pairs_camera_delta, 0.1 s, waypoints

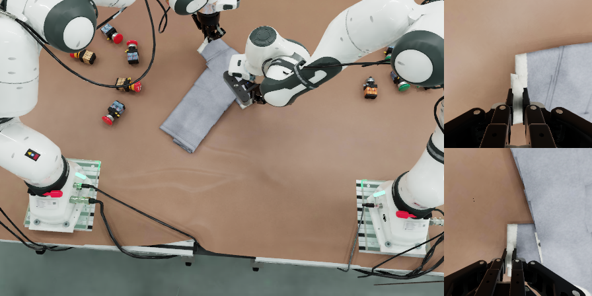R 110 -170 1347, 0 35 94, -56 -78 29, 11. L -47 -384 1359, -3 34 94, 75 63 -20, 12. Camera 1217, 1 -35 -94

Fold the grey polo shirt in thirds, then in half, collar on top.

R: position x=+40 y=+6 z=-26 rotation rx=+0.3 ry=-0.4 rz=+0.4 grip=-11 | L: position x=-11 y=-21 z=-20 rotation rx=-1.1 ry=+1.3 rz=-0.1 grip=-12
